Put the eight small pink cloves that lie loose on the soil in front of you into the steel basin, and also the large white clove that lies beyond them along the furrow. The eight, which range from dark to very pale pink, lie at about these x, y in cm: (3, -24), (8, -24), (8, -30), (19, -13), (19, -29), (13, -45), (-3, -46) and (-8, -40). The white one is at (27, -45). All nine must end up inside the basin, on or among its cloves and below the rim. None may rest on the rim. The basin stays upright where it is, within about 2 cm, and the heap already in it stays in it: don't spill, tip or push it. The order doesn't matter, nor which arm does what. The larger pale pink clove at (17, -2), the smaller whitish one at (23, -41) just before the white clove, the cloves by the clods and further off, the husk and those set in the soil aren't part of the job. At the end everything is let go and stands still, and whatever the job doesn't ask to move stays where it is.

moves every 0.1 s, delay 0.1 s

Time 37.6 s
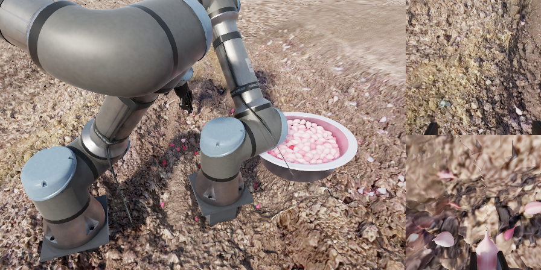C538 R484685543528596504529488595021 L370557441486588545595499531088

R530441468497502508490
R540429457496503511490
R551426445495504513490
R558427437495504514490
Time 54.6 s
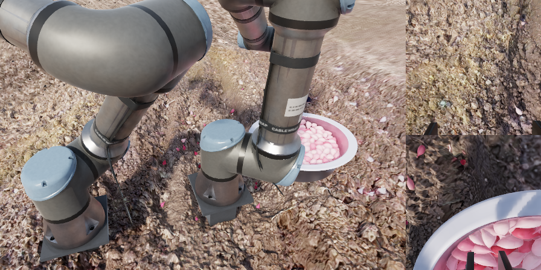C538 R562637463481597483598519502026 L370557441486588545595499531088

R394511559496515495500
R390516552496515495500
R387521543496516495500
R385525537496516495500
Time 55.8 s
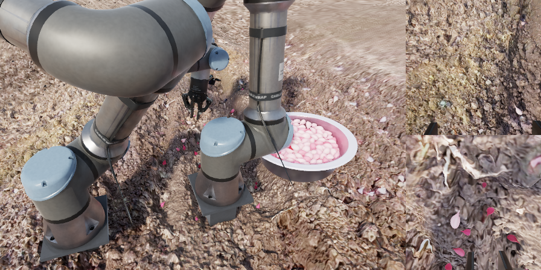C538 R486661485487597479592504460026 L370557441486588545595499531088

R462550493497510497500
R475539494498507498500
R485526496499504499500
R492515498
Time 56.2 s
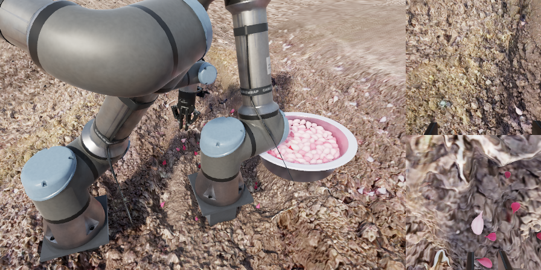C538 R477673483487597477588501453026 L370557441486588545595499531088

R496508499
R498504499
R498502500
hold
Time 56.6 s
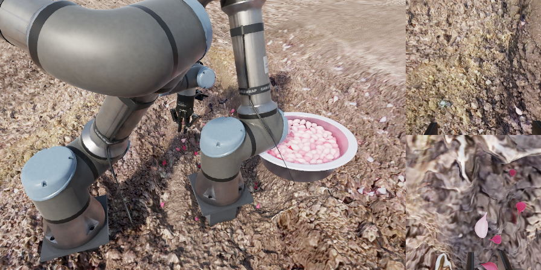C538 R476675483487597477588501452026 L370557441486588545595499531088

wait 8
R501503499501502501500
R501507499502504503500
R501513499504507506500
R501518498505509509500
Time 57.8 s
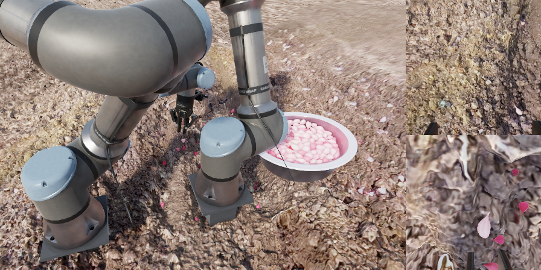C538 R476676483485597479587502451026 L370557441486588545595499531088

R501522498505509509500
R501523498505509509500
R500522499504507507500
R500521500503505504500
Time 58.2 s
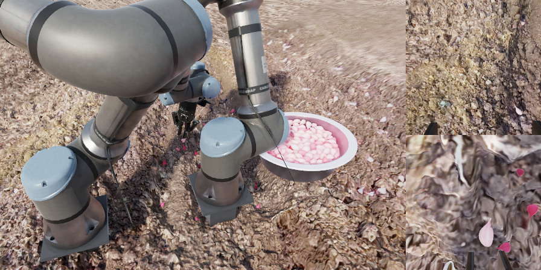C538 R476681483477596484583511445026 L370557441486588545595499531088

R500518500502503502500
R500515500
R500511500
R500508500
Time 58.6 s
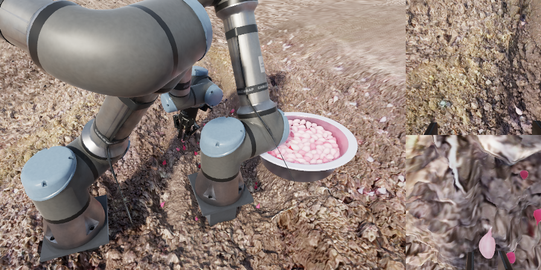C538 R476685483475596487581514443026 L370557441486588545595499531088

R500506500
R500505499
R500504499
R500504500
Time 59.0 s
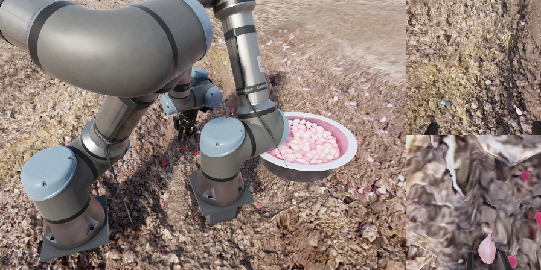C538 R475686483475596487581514443026 L370557441486588545595499531088

R500503500
R501503500
R500502500
hold
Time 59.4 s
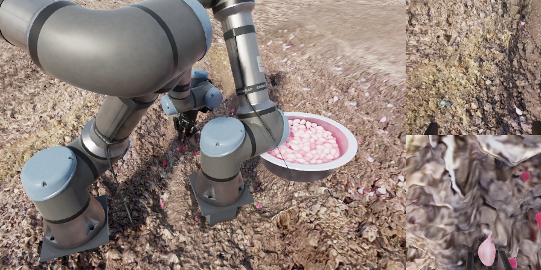C538 R475687483475596487581513443026 L370557441486588545595499531088

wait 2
R500501500
hold
R500501500500500500475
R500501500500500500475
R500501500500500500475
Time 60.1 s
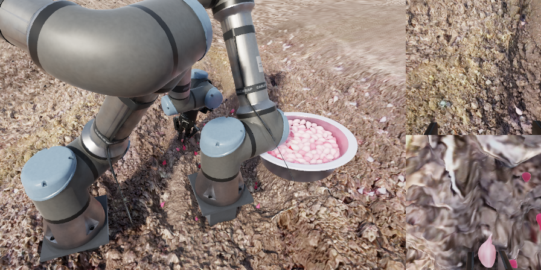C538 R475687483475596487581514443026 L370557441486588545595499531088

hold
R500500500500500500481
R502497499500500501485
R502497499500500501485
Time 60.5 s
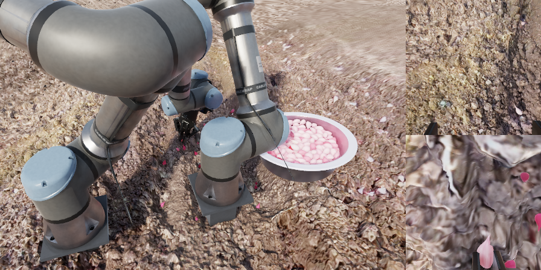C538 R476688483475596486581513443016 L370557441486588545595499531088

R502497499500500501485
R502497499
R501498500
hold
hold
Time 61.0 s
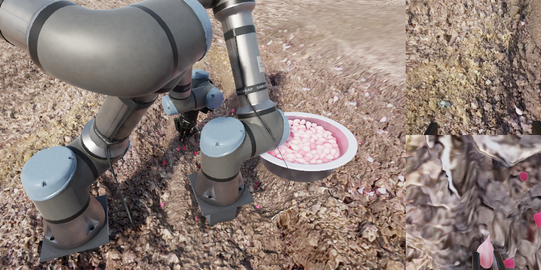C538 R476687483474596487581514443016 L370557441486588545595499531088

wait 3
R500495500
R500490500
R500478500
R500467500
R500466500
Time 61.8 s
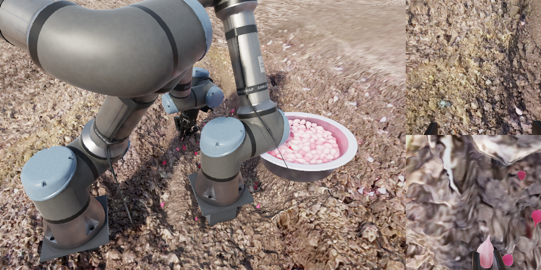C538 R476684483474596486581514443016 L370557441486588545595499531088

R500468500
R500477500
R499486500
R499492501
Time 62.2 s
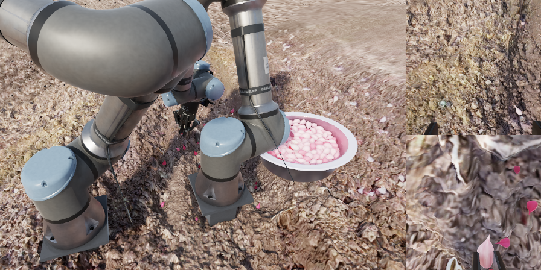C538 R476677482474596486581514443016 L370557441486588545595499531088

R499496501
R499498501
hold
hold
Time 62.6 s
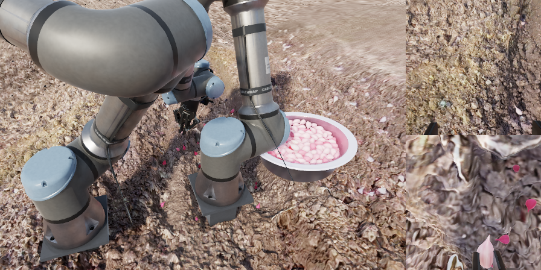C538 R476675483474596487581514443016 L370557441486588545595499531088

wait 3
R501494501
R503488501
R513472504500498500490
R522458506501497500490
R541443508501496500490
R557433510502495500490
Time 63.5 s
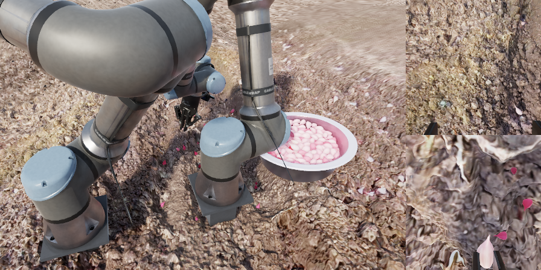C538 R479668484474596487582514444016 L370557441486588545595499531088

R575432507502495499490
R587434505502494499490
R598441498502494499490
R604448492501494500490
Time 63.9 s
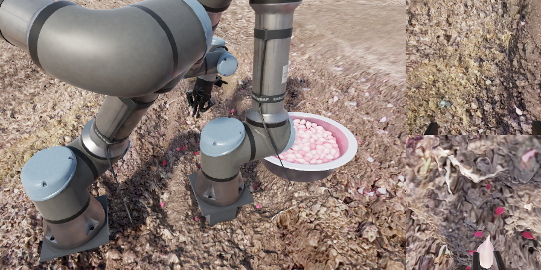C538 R497652486475596487584515448016 L370557441486588545595499531088

R608455484501495500490
R610461478501495500490
R610467470501495500490
R610472464502496500490
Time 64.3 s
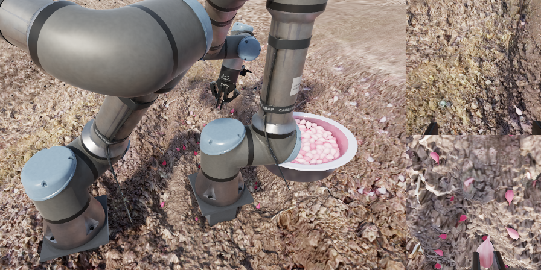C538 R523642483476596487587515452016 L370557441486588545595499531088

R608477456502496500490
R606480449502496500490
R603484442501496500490
R600487436501496500490
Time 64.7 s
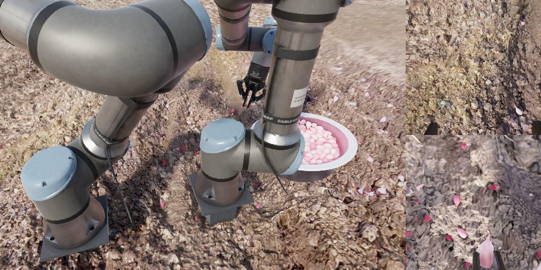C538 R549636473477596488588516456016 L370557441486588545595499531088

R595491428501495500490
R590494423501495500490
R582499418501495500490
R574504416501496500490
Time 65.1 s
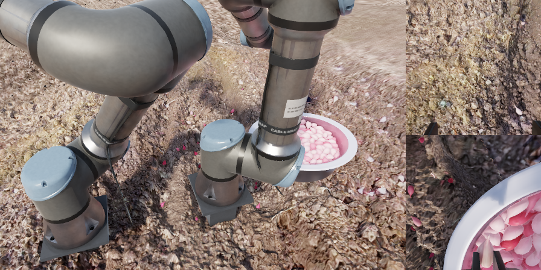C538 R572634456477597488590516459016 L370557441486588545595499531088

R562511420501496500490
R551517425501497500490
R537523436501497501490
R527527447
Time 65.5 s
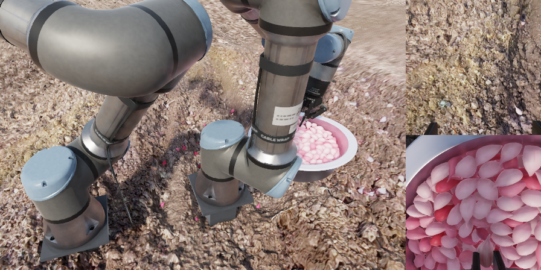C538 R587636438478597489591516462016 L370557441486588545595499531088

R517525462501498501514
R511522474500498500509
R506516484500499500509
R503511490500499500509
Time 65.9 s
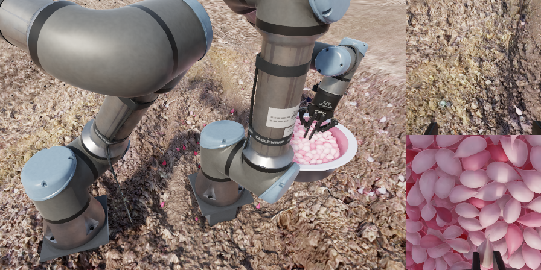C538 R591642429478597489592517464022 L370557441486588545595499531088

R501507494500500500509
R500504496
R500503498
R500502498
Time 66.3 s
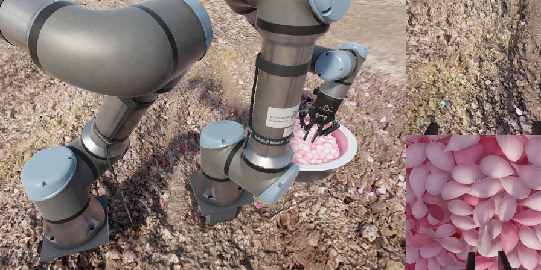C538 R592643428478597489592517464025 L370557441486588545595499531088

R499502499
R499501499
hold
hold
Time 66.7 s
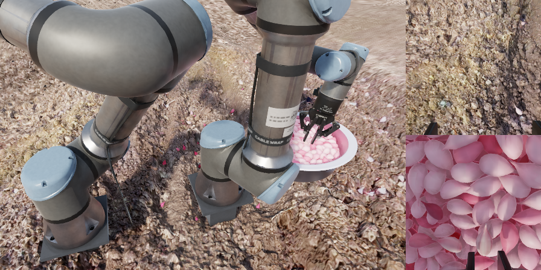C538 R591644428478597489592517464025 L370557441486588545595499531088

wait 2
R500494503500498500500
R499488506500497500500
R495479522500493499500
R490471537500490498500
R476470558499486497500
R463472574499483497500
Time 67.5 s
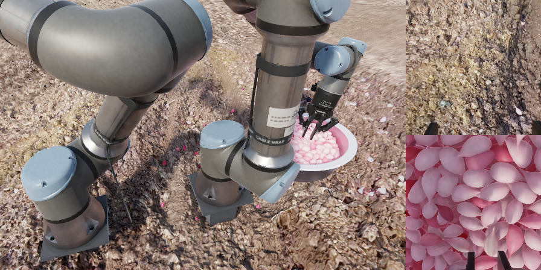C538 R590639433479597487594516469025 L370557441486588545595499531088

R447480583499482496500
R434487586499481496500
R422494583499481496500
R414499578499481496500
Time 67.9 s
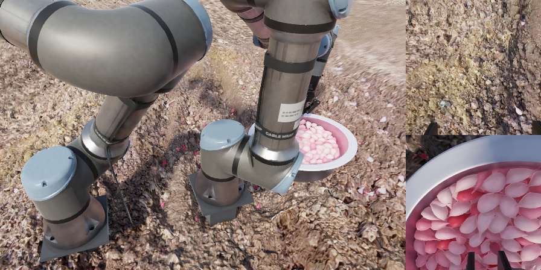C538 R577635453484597483598513484025 L370557441486588545595499531088

R406504570500482496500
R401507563500482496500
R395512553500483497500
R391514546499483497500
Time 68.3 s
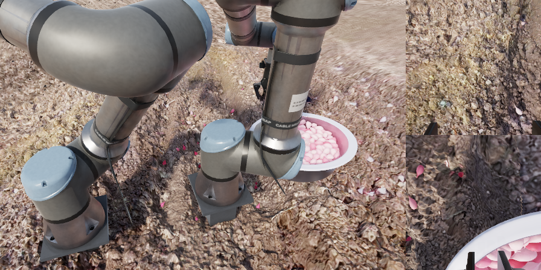C538 R551636471491598480600509501025 L370557441486588545595499531088

R388518537499483497500
R386520529499483497500
R385524519499482497500
R385527511499481497500
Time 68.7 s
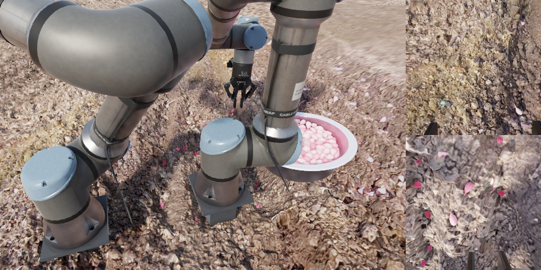C538 R528640479496598479599507513025 L370557441486588545595499531088

R386533501499480496500
R388537493499479496500
R393545483499478496500
R398552476499477496500
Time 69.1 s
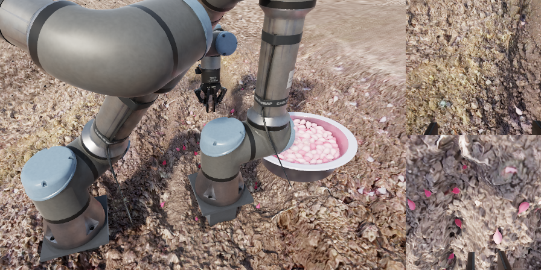C538 R501648479502597478596505529025 L370557441486588545595499531088

R411559470499477496500
R423564467499478496500
R442562469499480496500
R457559473499483497500
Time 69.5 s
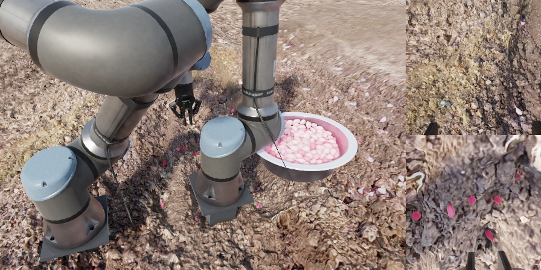C538 R480662472510597478588502547025 L370557441486588545595499531088

R472548480499487497500
R482538486500491498500
R489525491500494499500
R494515495500497499500
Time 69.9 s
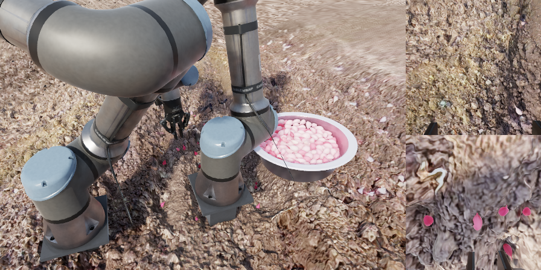C538 R473673468514597478583500555025 L370557441486588545595499531088

R497508497
R498504499
R499502500
hold
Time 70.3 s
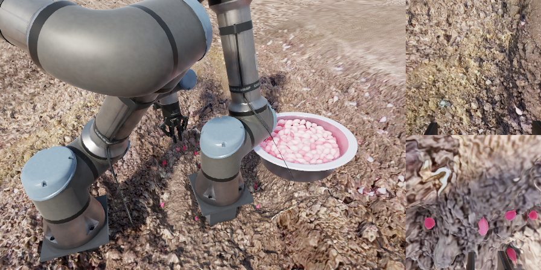C538 R473675467515596478583500556025 L370557441486588545595499531088

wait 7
R500503499502500498500
R499506499504500495500
R499513498507500489500
R498518497510501485500
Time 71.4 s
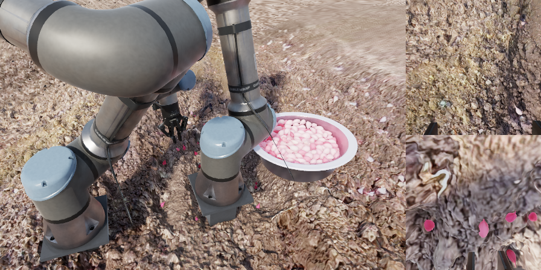C538 R472676467517597480583497556025 L370557441486588545595499531088

R498522497511501484500
R498523498511501484500
R500523499508501489500
R502521500505500493500
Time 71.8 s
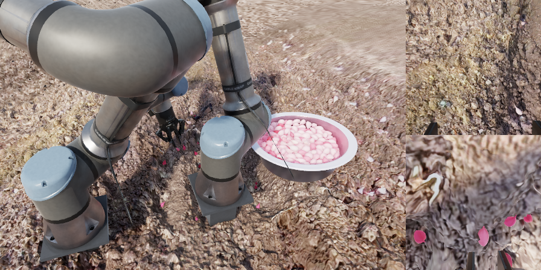C538 R472681467530595489582481555025 L370557441486588545595499531088

R503518500503500496500
R503515501
R503511500
R502508500
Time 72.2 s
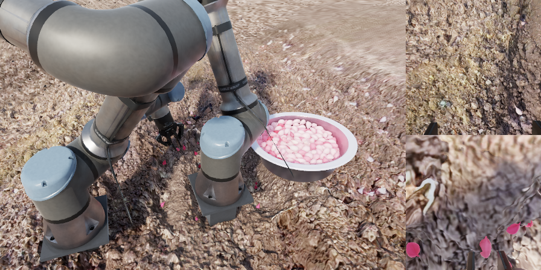C538 R472685467533594491581477554025 L370557441486588545595499531088

R502506500
R502504500
R502504500
R502503500
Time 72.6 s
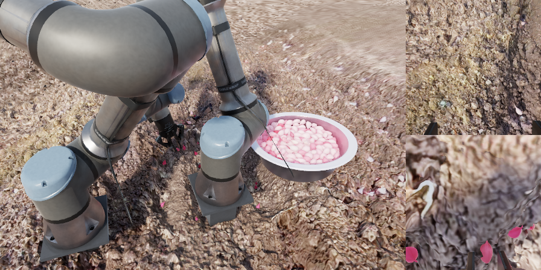C538 R472687467533594491581477554025 L370557441486588545595499531088

R502503500
R502503500
R502503500
R502502499
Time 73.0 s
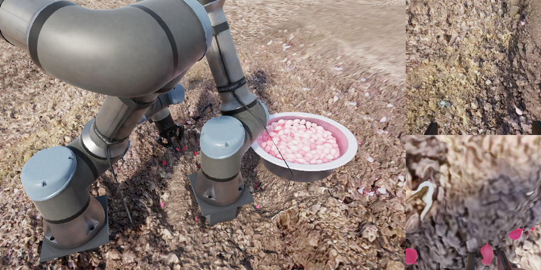C538 R472687467533594491581477554025 L370557441486588545595499531088

R501501499
R501501499
hold
R501500500499500500476
R500500500499500500476
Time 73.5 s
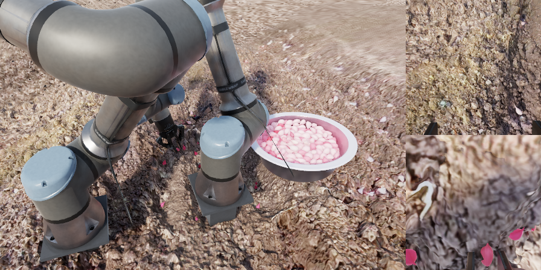C538 R472687467533594491581477554025 L370557441486588545595499531088

R500500500500500500476
hold
R499500501500500500482
R499500501500500500490
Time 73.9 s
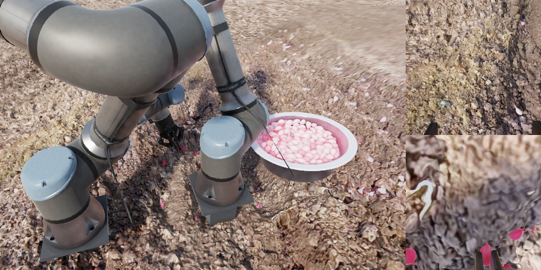C538 R473687467533594491581477554011 L370557441486588545595499531088

R499500501500500500490
R500500501500500500490
hold
R501495500
R500490500
R500477500
R499466500
R499465500
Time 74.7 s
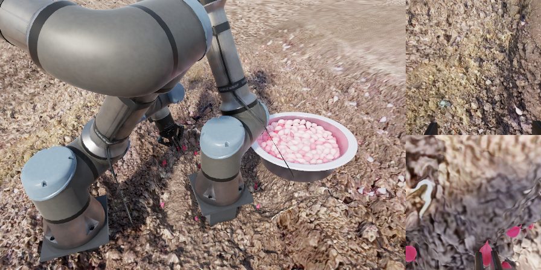C538 R473684467533594491581477554011 L370557441486588545595499531088

R500467500
R500476500
R500485500
R499491500
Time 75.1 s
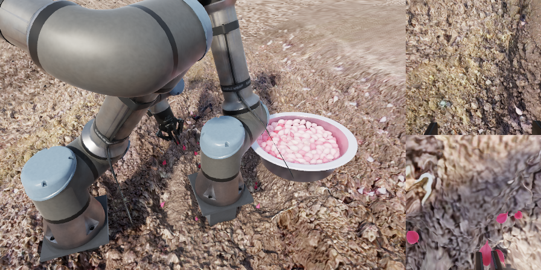C538 R473677467533594491581477554011 L370557441486588545595499531088

R499495500
R499497500
hold
hold
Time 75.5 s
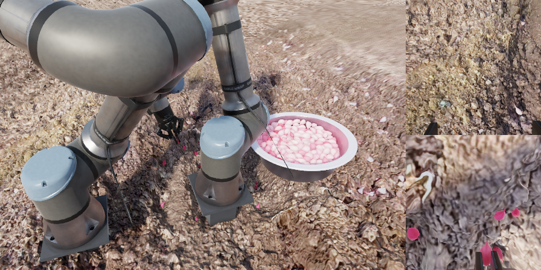C538 R473676467533594491581477554011 L370557441486588545595499531088

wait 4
R502494501
R503488502500501501490
R511471504499503503490
R519456508498505506490
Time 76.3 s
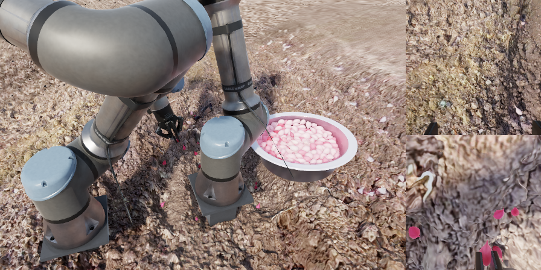C538 R473674467533594491581477554011 L370557441486588545595499531088

R535440512497508509490
R550428515496511512490
R567426515495513514490
R581428514495514515490
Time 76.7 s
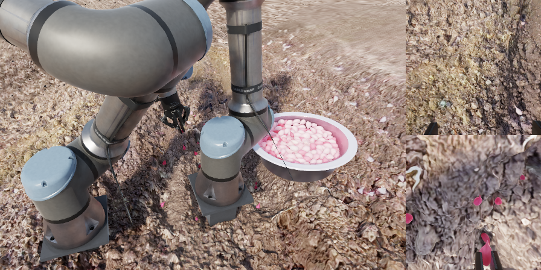C538 R481660471524596486586485549011 L370557441486588545595499531088

R592435508495514515490
R600442503495514515490
R606451495496513515490
R609458489496513515490
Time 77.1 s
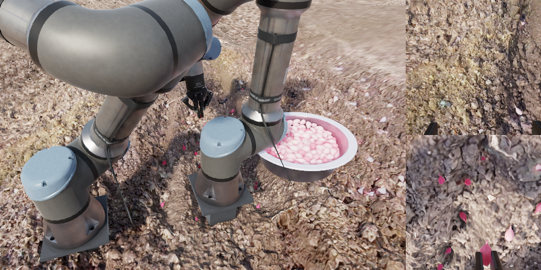C538 R504644473510597480592498538011 L370557441486588545595499531088

R611465480496512515490
R611471472496512514490
R610478463496512514490
R608483455496512514490
